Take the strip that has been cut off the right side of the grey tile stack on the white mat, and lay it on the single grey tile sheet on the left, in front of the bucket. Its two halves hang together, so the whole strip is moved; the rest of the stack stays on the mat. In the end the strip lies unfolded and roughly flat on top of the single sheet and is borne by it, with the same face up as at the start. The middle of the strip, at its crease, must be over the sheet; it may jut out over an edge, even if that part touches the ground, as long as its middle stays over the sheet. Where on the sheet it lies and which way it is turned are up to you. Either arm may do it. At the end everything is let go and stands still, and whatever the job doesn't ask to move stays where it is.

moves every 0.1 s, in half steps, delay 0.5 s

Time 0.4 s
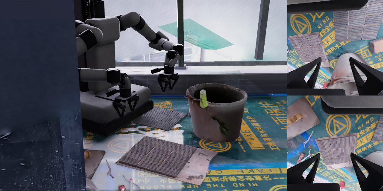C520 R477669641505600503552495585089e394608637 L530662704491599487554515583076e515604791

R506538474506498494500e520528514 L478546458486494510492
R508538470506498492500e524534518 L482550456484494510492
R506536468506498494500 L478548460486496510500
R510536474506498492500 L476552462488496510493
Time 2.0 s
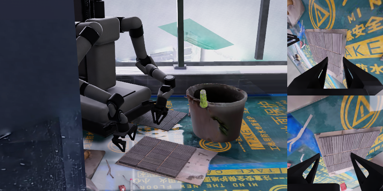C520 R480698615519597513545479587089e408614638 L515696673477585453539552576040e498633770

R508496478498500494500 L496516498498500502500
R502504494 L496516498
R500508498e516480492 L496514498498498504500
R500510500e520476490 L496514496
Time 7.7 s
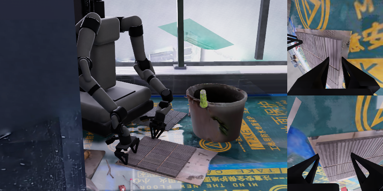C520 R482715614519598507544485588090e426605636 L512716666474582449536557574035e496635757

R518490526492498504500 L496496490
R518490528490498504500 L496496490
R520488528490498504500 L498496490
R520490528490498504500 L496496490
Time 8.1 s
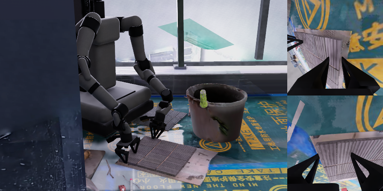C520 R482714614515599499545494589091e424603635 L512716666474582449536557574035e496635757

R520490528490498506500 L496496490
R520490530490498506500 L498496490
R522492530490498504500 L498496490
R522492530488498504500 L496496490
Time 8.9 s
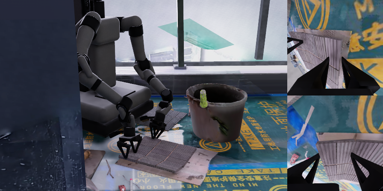C520 R482711615503597476544520587091e423601634 L512716666474582449536557574035e496635757

R522496532490498504500 L498496490
R520496532488498506500 L496496490
R520496532488498506500 L496496490
R514496520484498506500 L498496490
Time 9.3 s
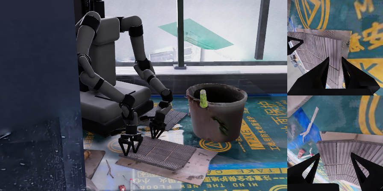C520 R482709616496593464542534584090e425601635 L512716666474582449536557574035e496635757

R494498496480500508500 L496496490
R486498494484502510500 L496496490
R490496498488502508500 L496496490
R498494500490502506500 L496496490
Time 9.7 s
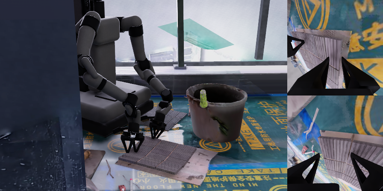C520 R485708620493589456540543581090e427603636 L512716666474582449536557574035e496635757

R494494498488502506500 L496496490
R496494498488502506500 L498496490
R496494500490500506500 L496496490
R496494504492500504500 L496496490
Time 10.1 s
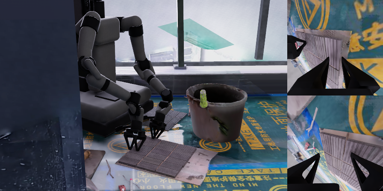C520 R486707623490584447537552577090e429605638 L512716666474582449536557574035e496635757

R494494502492502504500 L496496490
R498492502496502502500 L496496490
R500490506502502500500 L496496490
R500490506504500498500 L496496490
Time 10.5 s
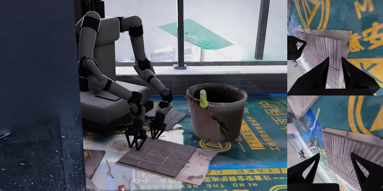C520 R487706624487581442536558573090e431606638 L512716666474582449536557574035e496635757

R500490502504500498500 L498496490
R496490496504502498500 L498496490
R496490498504502498500 L496496490
R500488500504502498500 L496498490
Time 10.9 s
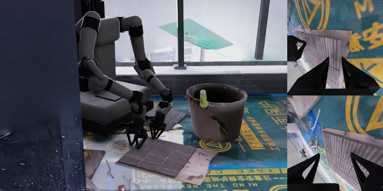C520 R488705627487580442535559573090e432606639 L512716666474582449536557574035e496635757

R502490502504502498500 L496496490
R502490500504502498500 L496496490
R498492498 L496496490
R498494494502502498500 L498496490
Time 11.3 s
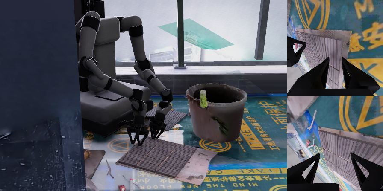C520 R489704630489583446536554576090e431605638 L512716666474582449536557574035e496635757

R498494494 L498496490
R498494494502502498500 L496496490
R498494494 L496498490
R498494492500502500500 L496496490
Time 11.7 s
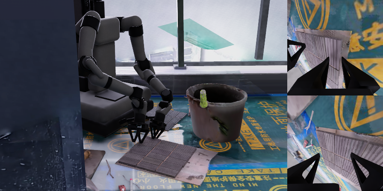C520 R490702634491586450537550578090e430604638 L512716666474582449536557574035e496635757

R496496490 L496498490
R496496488e492504498 L496496490
R496496486 L496496490
R492500486 L496496490
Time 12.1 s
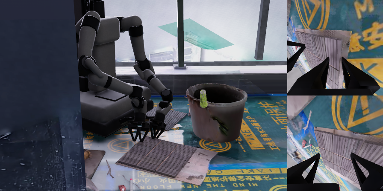C520 R491702635492587452537547580090e430604637 L512716666474582449536557574035e496635757

R486502486 L498496490
R488502486 L498496490
R490500488 L496496490
R494500494 L496498490
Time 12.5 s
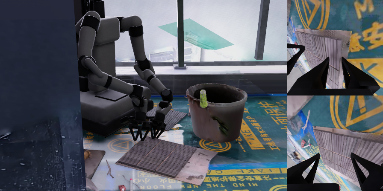C520 R492701636493588453539545580090e430604637 L512716666474582449536557574035e496635757

R496500496 L496496490
L496496490
L496496490
L498496490
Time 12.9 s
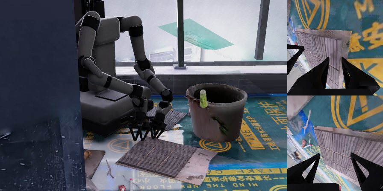C520 R492701635493588453539546580090e429604637 L512716666474582449536557574035e496635757

L498496490
R496502484514500492500 L496496490
R488502470526500486500 L496498490
R480500454530502486500 L496496490
R482500458528502486500 L496496490
R488500462528502484500 L496496490
R486502464530500484500 L498496490
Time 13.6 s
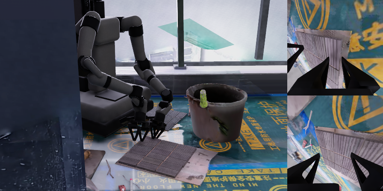C520 R491701634493588454539545580090e428603637 L512716666474582449536557574035e496635757

R480508458530500486500 L498496490
R478512462530502488500 L496496490
R482516468530502486500 L496498490
R486516470532500484500 L496496490
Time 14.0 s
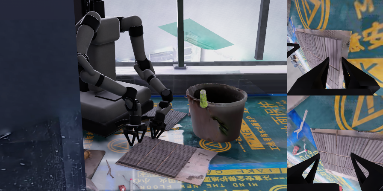C520 R488702628502596473542523588090e422599634 L512716666474582449536557574035e496635757

R484518470532500486500 L496496490
R488518474532500486500 L496496490
R504524498520500490500 L498496490
R512530512508500494500 L496496490
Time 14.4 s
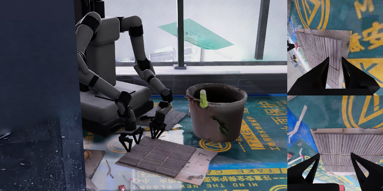C520 R485704619513599494544500590090e419598632 L512716666474582449536557574035e496635757

R520520520504498494500 L496496490
R516514516 L498496490
R512514506 L498496490
R510510500 L496496490
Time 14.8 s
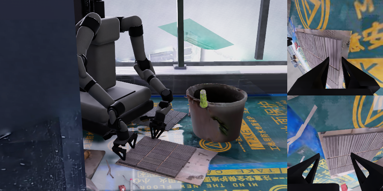C520 R479707610521597512544480588090e422601634 L512716666474582449536557574035e496635757

R512510510 L496498490
R514510510e524500506 L498496490
R512506506e524496504 L496496490
R512502506 L496498490
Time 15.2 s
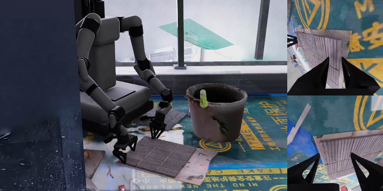C520 R480712612521597514543478588090e424605635 L512716666474582449536557574035e496635757

R514506508 L496496490
R512506508 L496496490
R512510510 L498496490
R512512512 L498496490
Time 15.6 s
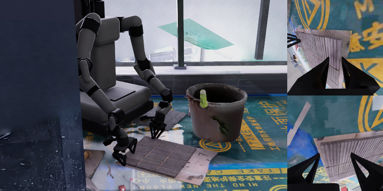C520 R480715612522597514543478588090e427606636 L512716666474582449536557574035e496635757

R510510516e518502506 L496498490
R510508514e516500506 L496498490
R512506512 L496498490
R512508514 L496496490
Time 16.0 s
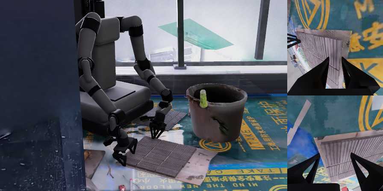C520 R480715611522597514543477587089e429606637 L512716666474582449536557574035e496635757

R512508514 L496496490
R512508514 L498496490
R512508514 L498496490
R512508514 L496498490
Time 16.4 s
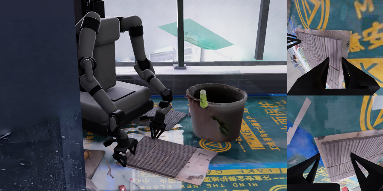C520 R481716611522597514543477587089e431605637 L512716666474582449536557574035e496635757

R510508514 L496498492
R510508514 L496496490
R512508514 L496496490
R512508514 L498496490
R512508514 L498496490
R508500510 L498496490
R506492506 L496498490
R508494510 L496498490
R514496516 L496496490
R514500516 L496496490
R516502518 L498496490
R518502522 L498496490
R520502528 L498496490
R522500532 L496498492
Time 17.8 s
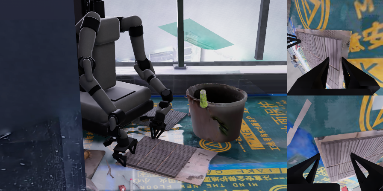C520 R480715611522597514543478588089e430605637 L512716666474582449536557574035e496635757

R524500536506500496500 L496498492
R524500538508500496500 L498496490
R526498540508498494500 L498496490
R528498544510498494500 L496498492
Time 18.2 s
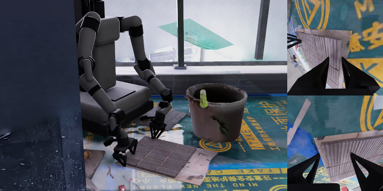C520 R480716611521597512544480588089e429605637 L512716666474582449536557574035e496635757

R530498548510498494500 L496498492
R530500548512498494500 L498496490
R530498548512496494500 L498496490
R530498546514498494500 L496498492
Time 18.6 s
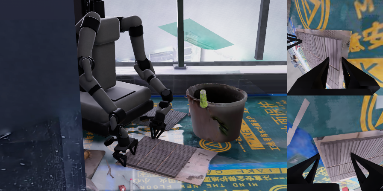C520 R481716611520597510544482588090e429604636 L512716666474582449536557574035e496635757

R530498546514498492500 L496498492
R530498546512496492500 L498498492
R530498546512496492500 L498496490
R530498546514498492500 L496496490
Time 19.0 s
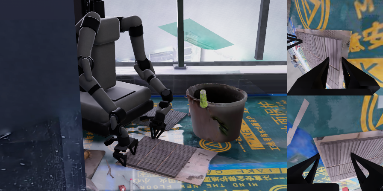C520 R481716612520598508545484588090e428604636 L512716666474582449536557574035e496635757

R530500548514498494500 L496498492
R530498546512498494500 L498498490
R530498546512498492500 L496496490
R530500546514496492500 L496496492
R530500546514496492500 L498496490
R530500548512498494500 L496498492
R530500546512498494500 L498496492
R500500500500500500500 L498496492
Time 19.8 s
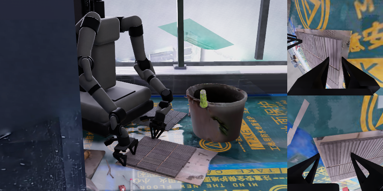C520 R481716612520598508545484588090e428604636 L512716666474582449536557574035e496635757

L496496490
R504500504 L496498492
R506500506 L498496490
R506500506 L498496492
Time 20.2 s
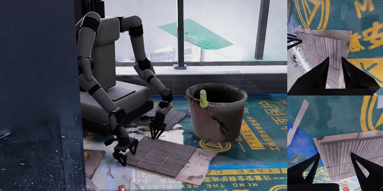C520 R481716612520598508545483588090e428604636 L512716666474582449536557574035e496635757

R506498506 L496498492
R506498506 L498496490
R506498506 L498496490
R504500506 L498498492
R506490502508498494500 L496498492
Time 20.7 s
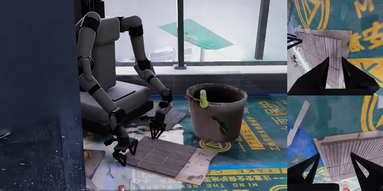C520 R480716612520598508545483588090e428604636 L512716666474582449536557574035e496635757

R510480500516496490500 L496498492
R514484504512498494500 L498496490
R514494510 L498496490
R512500506 L496498492
R506504502 L496498492
R504506500 L498496492
R506510502 L498498492
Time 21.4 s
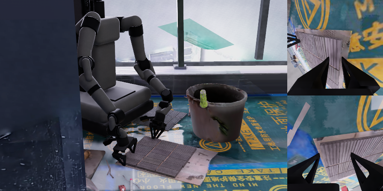C520 R480714612523596516543475587090e429604636 L512716666474582449536557574035e496635757

R508508504 L498496490
R506506504 L498496490
R510506512 L496498492
R512506516 L496498492
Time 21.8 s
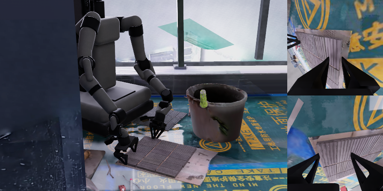C520 R482714614523596517542475587090e430604637 L512716666474582449536557574035e496635757

R514504520 L498498492
R516504522 L498498492
R516504526 L496498492
R516504526 L496498492
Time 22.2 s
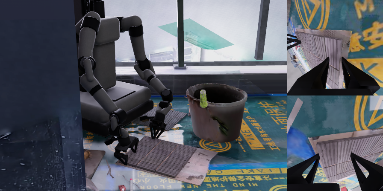C520 R482715614522596516543475587090e430605637 L512716666474582449536557574035e496635757

R518502528 L496496492
R520502532504500496500 L496496492
R522502536504498496500 L498498492
R520502536506498494500 L496498492
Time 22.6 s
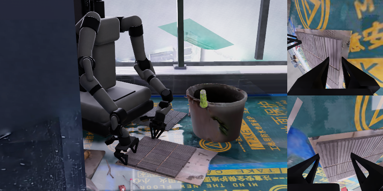C520 R482715614521597514544478587090e430604637 L512716666474582449536557574035e496635757

R520502536508498494500 L498496492
R522502534508500496500 L498496492
R522502534508500496500 L498498492
R522502534508498496500 L498496492
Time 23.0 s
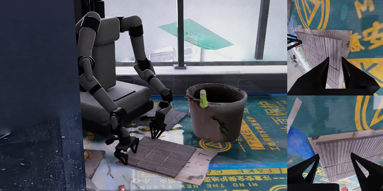C520 R482715614521597512544480588090e429604636 L512716666474582449536557574035e496635757

R522502534508498496500 L496498492
R522502534508498496500 L496498492
R522502534508498496500 L498496492
R522502534508498496500 L498496492
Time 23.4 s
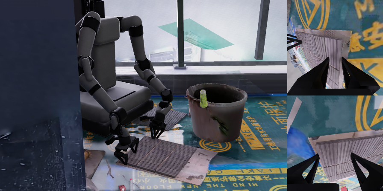C520 R482715614521597511544480588090e428604636 L512716666474582449536557574035e496635757

R522502534508498496500 L498498492
R522502534508498496500 L498496492
R522502534508498496500 L496498492
R522502534508498496500 L496498492
R522502534508498496500 L498496492
R524500534506498496500 L498498492
R524500534 L498498492
R524498534502498498500 L496498492
R524496534498498500500 L496498492
R524492534496498500500 L496498492
R524490534496498500500 L498496492
R526488532496498502500 L496498492
R526486532494498502500 L498498492
R526486534494498502500 L498498492
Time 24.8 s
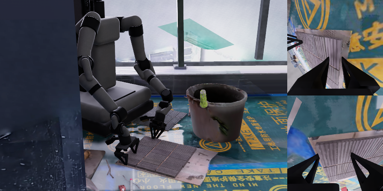C520 R482715614520598508544484588090e428604636 L512716666474582449536557574035e496635757

R526488534494498502500 L496496492
R528490532 L496498492
R528492534506498496500 L498496492
R526494534508498494500 L498498492
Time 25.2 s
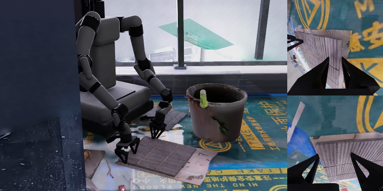C520 R482715614515599499545494589091e426602635 L512716666474582449536557574035e496635757

R526494534508498494500 L498498492
R528494532508498494500 L496498492
R528496532508498494500 L496498492
R528496532508498494500 L496498492
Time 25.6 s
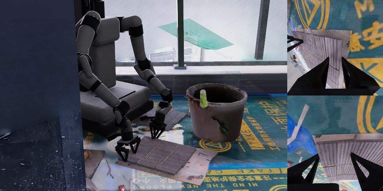C520 R482713615511599492545503589091e425600634 L512716666475582449536557574035e496635757

R528494532508498494500 L496496492
R528494532506498494500 L496496492
R528496532508498494500 L496498492
R526496532508498496500 L496498492
R528494532508498494500 L498496492
R528496532508498494500 L498498492
R500500500500500500500 L496498492
L496498492
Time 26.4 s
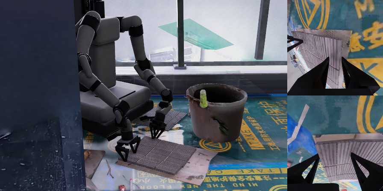C520 R482713615511599492545503589091e425600634 L512716666475582449536557574035e496635757

R504500502 L496496492
L498496492
L498496492
L496496492
R500498496 L496498492
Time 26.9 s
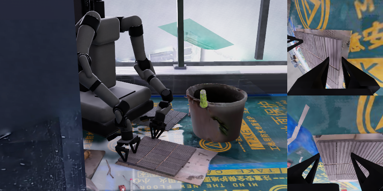C520 R481713615511599492545503589090e425600634 L512716666475582449536557574035e496635757

R498496492508500496500 L498498492
R496494488516500492500 L498498492
R494492480518502490500 L496498492
R494494482518502490500 L496498492
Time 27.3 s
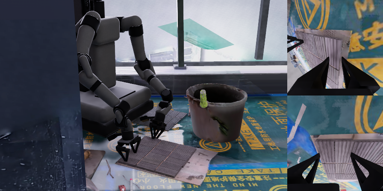C520 R482713616511599493544502590090e425600634 L512716666475582449536557574035e496635757

R492496486520500490500 L496498492
R494498490520500490500 L496496492
R498508496512500496500 L496498492
R500520500 L496498492
R502524510 L498496492
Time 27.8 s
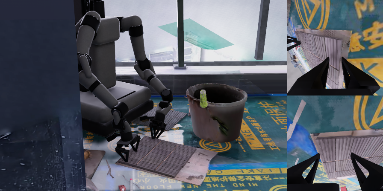C520 R482712614518598504544488589090e426600634 L512716666475582449536557574035e496634757

R502522510 L498496492
R500514504 L496498492
R504506504 L496498492
R506504510 L498498492
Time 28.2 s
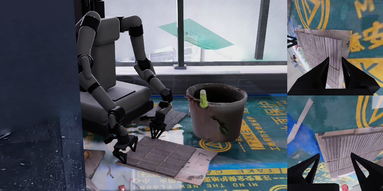C520 R481712611523596514543477587090e428602635 L512716666475582449536557574035e496634757

R510504516 L498498492
R508504514 L496498492
R504504512 L496498492
R502504512 L496498492
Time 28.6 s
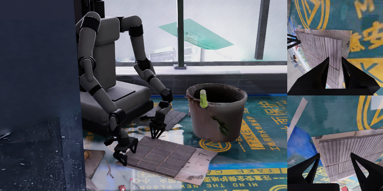C520 R481715612522596515543476587090e430605637 L512716666475582449536557574035e496634757

R504504516 L496498492
R504504516 L496498492
R506502520 L496496492
R508502524 L498496492
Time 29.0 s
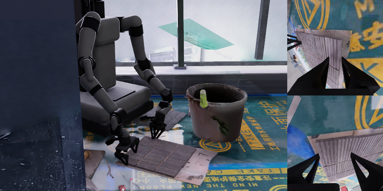C520 R483715613522596514543477587090e430605637 L512716666475582449536557574035e496634757

R510502526 L496498492
R510504524 L496496492
R510504524506498498500 L498496492
R510502524506498496500 L496498492
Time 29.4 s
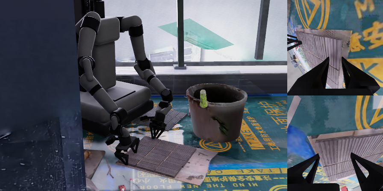C520 R483715613522597513544479587090e429604637 L512716666475582449536557574035e496634757

R510502524506498496500 L496498492
R510504524506498498500 L498496492
R510504524 L498496492
R510502522 L496498492
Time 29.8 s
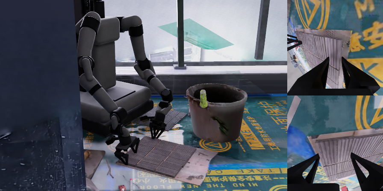C520 R483715613522597511544480587090e429604636 L512716666475582449536557574035e496634757

R510502522 L496498492
R510502522 L498496492
R510502522 L498498492
R510502522 L496496492
R510502522 L496498492
R510502522 L496498492
R510502522 L496498492
R510502522 L498496492
R510502520 L496496492
R512502522502500498500 L496498492
R512500522 L496496492
R512498522498498500500 L496498492
R512496522496498502500 L496496492
R514494520494498504500 L498496492
R516490520494498504500 L496498492
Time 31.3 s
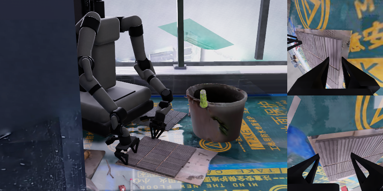C520 R483715614522597511544480588090e428604636 L512716666475582449536557574035e496634757

R518486518492498504500 L496496492
R520484518490500502500 L496496492
R520484518490498502500 L496496490
R522486518490498502500 L496498492
